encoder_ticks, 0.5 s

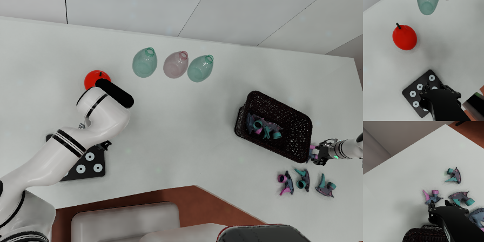R joints 58 58 -53 65 8 10 68, 233 -634 76, 4 -37 -93, -88 42 -21, 44. L joints -39 -109 -68 -78 -39 93 174, 310 174 54, 0 0 -100, -58 -82 0, 34. Camera 158 207 861, 24 -35 -91, -10 -94 34
2708,2712,1444,2782,2133,2167,2826,44,1600,807,1271,1162,1608,3106,4030,34

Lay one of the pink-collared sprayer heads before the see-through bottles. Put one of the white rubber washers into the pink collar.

2650,2736,1464,2700,2134,2194,2817,44,1586,792,1280,1219,1614,3066,4043,33
